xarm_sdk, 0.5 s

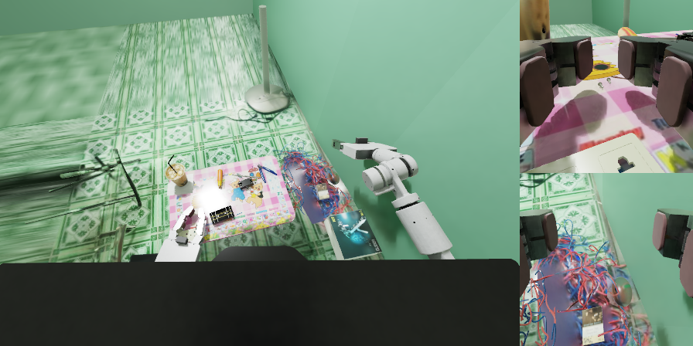R 715 -427 141, 74 0 -68, -2 -100 -1, 101. L 414 284 39, 98 -17 -11, -17 -98 -2, 35. Base. Camera 64 -1 958, 51 0 -86, -1 -100 0
right.set_servo_cartesian([715.1, -426.6, 141.2, -178.7, -47.3, -1.9])
right.set_gripper_position(850)
left.set_servo_cartesian([413.5, 283.9, 38.8, -170.8, -83.5, -19.1])
left.set_gripper_position(293)
base.move(0.0, 0.0, 0.0)

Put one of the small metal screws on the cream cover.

right.set_servo_cartesian([715.0, -426.7, 141.0, -178.7, -47.3, -1.9])
left.set_servo_cartesian([410.2, 287.4, 24.1, -167.5, -82.9, -22.6])
base.move(-0.1, 0.0, 0.0)
